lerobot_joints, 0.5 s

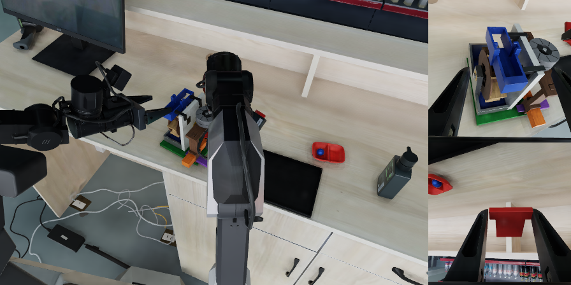R joints 14 114 -108 59 -26 -140, 401 -320 121, 49 -32 -81, 54 84 0, 39. L joints -52 121 -93 -11 10 -17, 373 -97 167, 74 -63 -25, -58 -78 25, 79. Camera -140 -330 704, 62 11 -78, 20 -98 2
{"right_j1.pos": 14.2, "right_j2.pos": 114.4, "right_j3.pos": -107.6, "right_j4.pos": 58.9, "right_j5.pos": -25.6, "right_j6.pos": -139.6, "right_grip.pos": 37, "left_j1.pos": -52.0, "left_j2.pos": 120.9, "left_j3.pos": -92.9, "left_j4.pos": -10.7, "left_j5.pos": 10.3, "left_j6.pos": -17.4, "left_grip.pos": 75}

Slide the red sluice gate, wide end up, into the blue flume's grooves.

{"right_j1.pos": 23.4, "right_j2.pos": 111.2, "right_j3.pos": -114.3, "right_j4.pos": 58.5, "right_j5.pos": -36.4, "right_j6.pos": -132.8, "right_grip.pos": 27, "left_j1.pos": -45.5, "left_j2.pos": 123.8, "left_j3.pos": -88.2, "left_j4.pos": -25.2, "left_j5.pos": -3.9, "left_j6.pos": -15.7, "left_grip.pos": 76}
